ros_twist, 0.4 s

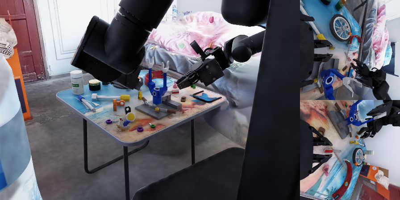R 398 -183 45, 52 63 -57, 77 -64 0, 30. L 447 32 80, 15 -79 -59, -98 -20 1, 26. Camera -349 657 461, 69 -61 -40, -66 -75 0

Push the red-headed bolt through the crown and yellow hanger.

right_twist: {linear: {x: -0.005, y: -0.007, z: -0.006}, angular: {x: 0.02, y: -0.01, z: -0.03}}
right_gripper: {position: 0.030}
left_twist: {linear: {x: 0.011, y: -0.008, z: -0.003}, angular: {x: -0.01, y: 0.00, z: -0.05}}
left_gripper: {position: 0.026}
